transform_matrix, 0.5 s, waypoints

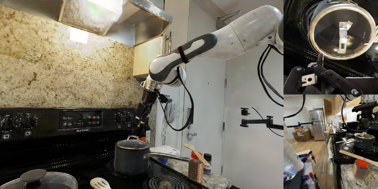R 680 -128 294, 31 4 -95, -11 99 0, 85. Camera 350 513 417, 45 -89 3, -89 -45 6
matrix: -0.946 -0.106 0.306 0.680 -0.100 0.994 0.035 -0.128 -0.308 0.003 -0.951 0.294; gripper: 0.085

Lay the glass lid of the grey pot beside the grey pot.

matrix: -0.944 -0.114 0.310 0.708 -0.108 0.994 0.034 -0.123 -0.312 -0.001 -0.950 0.216; gripper: 0.048
